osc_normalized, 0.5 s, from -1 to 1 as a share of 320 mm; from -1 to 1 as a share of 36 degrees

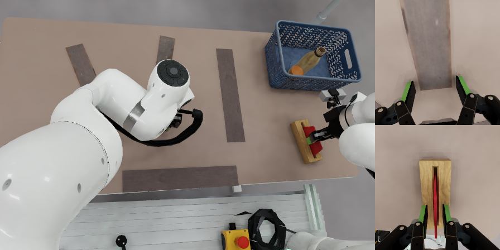R 366 -406 65, -1 0 -100, 19 -98 0, 30. L 426 124 13, 0 1 -100, -16 -99 -1, 73. Camera 146 208 857, 31 -21 -93, -5 -98 20

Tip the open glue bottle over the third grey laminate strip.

[0.000, 0.000, 0.006, 0.010, 0.001, 0.003, 0.31, 0.000, 0.000, 0.000, 0.000, 0.000, 0.000, -0.67]
